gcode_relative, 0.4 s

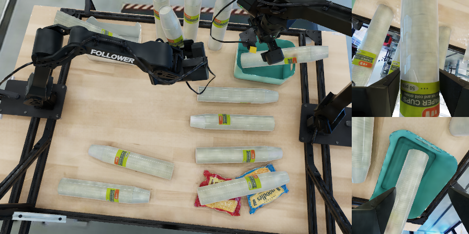R 215 -237 139, 18 -10 -98, 91 38 13, 73. L 180 30 162, 86 -8 -51, -8 96 -28, 47. Camera -297 2 891, 31 1 -95, 9 -100 1

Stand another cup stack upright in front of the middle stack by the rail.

T1 G91 G1 X-0.5 Y-23.2 Z-15.8 A-1.4 B5.3 C-21.3 S74.2
T2 G91 G1 X9.0 Y-27.9 Z1.8 A13.7 B-5.5 C-6.7 S3.7
